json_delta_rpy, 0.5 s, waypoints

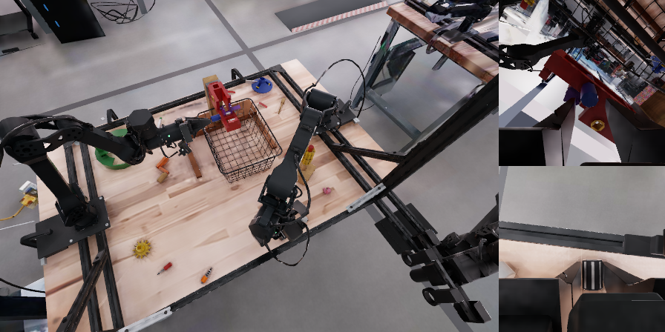R -334 -81 15, -37 -5 -93, -12 99 0, 18. L 64 -7 189, -3 -100 0, 78 -3 -62, 29. Camera -445 102 774, 44 -23 -87, -46 -89 1

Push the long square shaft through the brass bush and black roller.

{"right": {"position": {"x": 4.2, "y": -5.8, "z": 20.4}, "rotation": {"roll": 0.0, "pitch": 0.3, "yaw": 0.3}, "grip": 0.00}, "left": {"position": {"x": 0.2, "y": 0.1, "z": -0.5}, "rotation": {"roll": 0.3, "pitch": -0.1, "yaw": -0.4}}}
